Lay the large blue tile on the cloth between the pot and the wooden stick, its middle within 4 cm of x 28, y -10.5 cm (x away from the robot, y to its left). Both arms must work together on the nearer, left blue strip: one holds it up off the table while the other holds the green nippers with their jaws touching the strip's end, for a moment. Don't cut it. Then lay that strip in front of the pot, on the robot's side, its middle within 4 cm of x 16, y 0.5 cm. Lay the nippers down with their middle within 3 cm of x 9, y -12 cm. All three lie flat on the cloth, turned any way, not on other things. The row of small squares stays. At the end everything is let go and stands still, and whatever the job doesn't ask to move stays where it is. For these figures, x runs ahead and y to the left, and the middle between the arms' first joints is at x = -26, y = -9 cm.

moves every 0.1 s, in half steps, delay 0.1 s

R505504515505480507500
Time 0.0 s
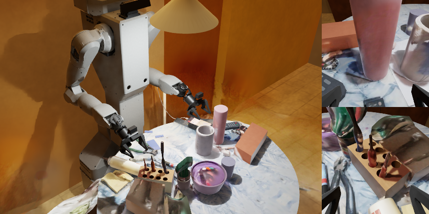C535 R472796569563537432427500432089e369783690 L562797651561539431425501434089e452783766

R507502519506472508500 L496504499
R504502522508464512500 L496506499
R499498516505472512500 L496504499
R506502529507458517494
R509504541508442521494
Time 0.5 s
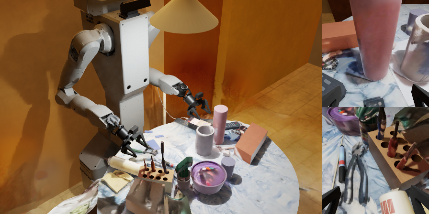C535 R474799576574548452445500416088e359782679 L562797651561539431425501434089e452783766

R511508553510428528494e405468334
R510508555506420532500e405454294
R510510563503410538495e412438265
R508516575502400545500e428422236
R506520578498390550495e445406211
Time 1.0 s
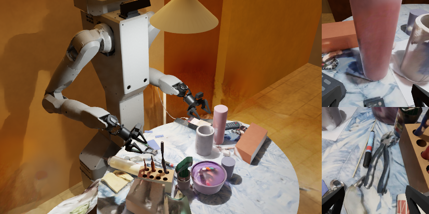C535 R477800586579559483479500402078e346778657 L562797651561539431425501434089e452783766

R500522581493382556500e469394193
R495526584486374560495e496386184
R487528583481368563500e527382186
R479530578472362567494e555386200
R471532574464358567500e583392219
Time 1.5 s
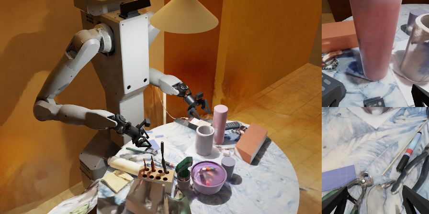C535 R483802599570569516523500403069e344772629 L562797651561539431425501434089e452783766

R466536577455352568495e605402239
R460540577447346568500e627412257
R459542576437338567500e644420274
R456546576427330566500e661426287
R456548576417322563500e675432302
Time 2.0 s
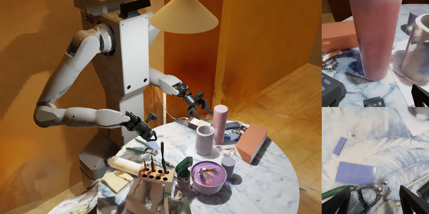C535 R487803612552578534560496420063e352767609 L562797651561539431425501434089e452783766

R456552579408314560500e688438317
R457556577398308554500e698442331
R459562579391300547500e706448346
R462572576382292539500e702452362
R464580573376286531500e700456376
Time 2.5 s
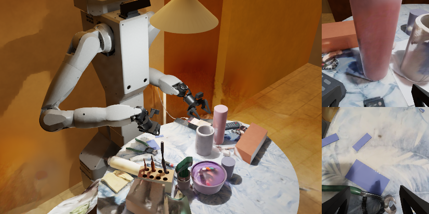C535 R488806623531587538586491450063e363764595 L562797651561539431425501434089e452783766

R466594561382302526500e684464397
R469606550391320523500e667472416
R472594534402342519500e646478433
R477578520417368517500e623482447
R487554502434400511500e597484458
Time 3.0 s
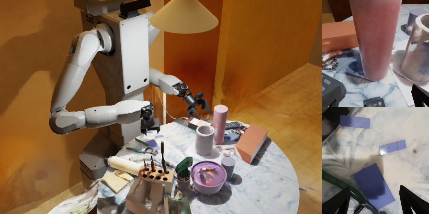C535 R484816632509597521599490506063e376761586 L562797651561539431425501434089e452783766

R499528489454434507500e568486469
R509504484475468501500e539490481
R515492486491492498500
R511492488
R504496493
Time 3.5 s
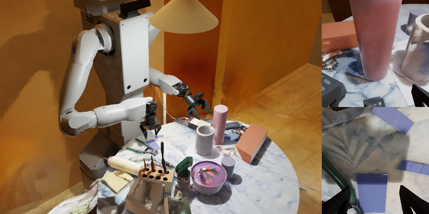C535 R483821633501600499590499544063e388760582 L562797651561539431425501434089e452783766

R503496494
R503496494
R503496494
R501498496
hold
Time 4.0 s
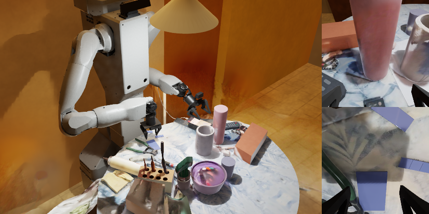C535 R483821632501600499590499544063e388760581 L562797651561539431425501434089e452783766

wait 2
R499506499500500500495
R497512497500500500495
R497516497
R497516497
R497516500e504490490
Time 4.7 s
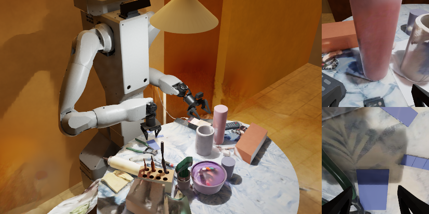C535 R483822631502600498590499544058e387759581 L562797651561539431425501434089e452783766

R497518503e507490490
R500516497
R507512493
R501514499
R501516501
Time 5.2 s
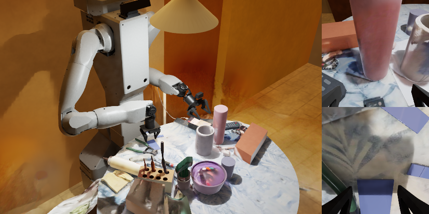C535 R482827631501600498590500544058e388758580 L562797651561539431425501434089e452783766

R501516501
R501514501e507496495
R497518503e507496495
R500500500
R500500500
